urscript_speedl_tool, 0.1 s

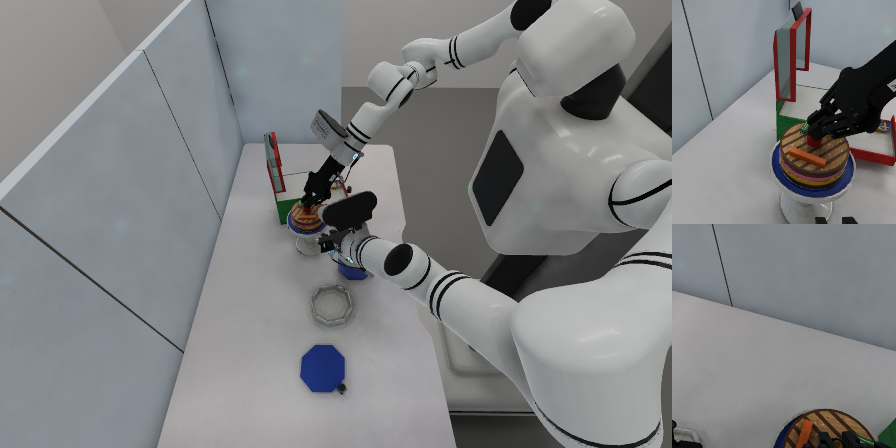R -72 551 525, -58 77 -26, -41 0 91, 13. L -15 555 423, -37 64 67, 87 0 49, 16. Camera 730, 0 77 64, 100 0 0

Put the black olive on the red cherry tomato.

speedl(in_tool([-0.004, -0.001, 0.004, 0.00, 0.00, -0.03]), a=5) # right
rq_move(147) # right
speedl(in_tool([0.000, 0.000, 0.000, 0.00, 0.00, 0.00]), a=5) # left
rq_move(191) # left
